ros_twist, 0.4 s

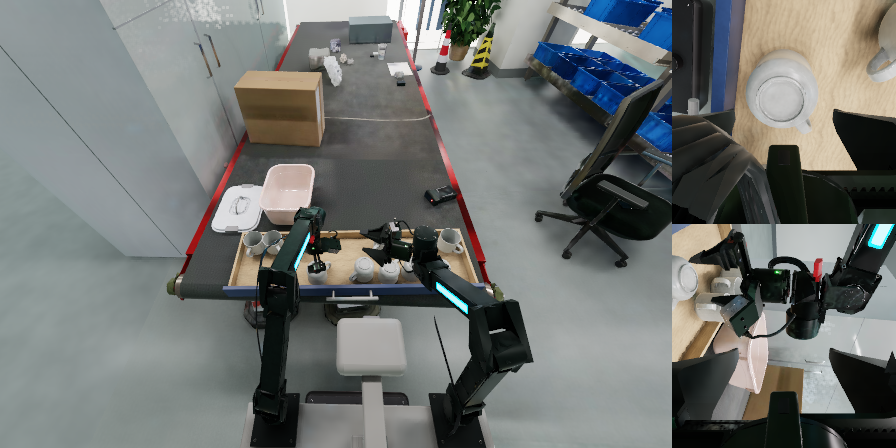R 420 -16 282, 39 91 -12, 0 13 99, 88. L 449 157 124, 1 0 -100, 98 20 1, 85. Camera -66 53 959, 64 3 -77, 1 -100 -3

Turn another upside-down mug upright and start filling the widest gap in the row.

right_twist: {linear: {x: 0.000, y: 0.000, z: 0.000}, angular: {x: 0.00, y: 0.00, z: 0.00}}
right_gripper: {position: 0.088}
left_twist: {linear: {x: -0.002, y: 0.002, z: -0.048}, angular: {x: 0.00, y: 0.00, z: 0.00}}
left_gripper: {position: 0.086}
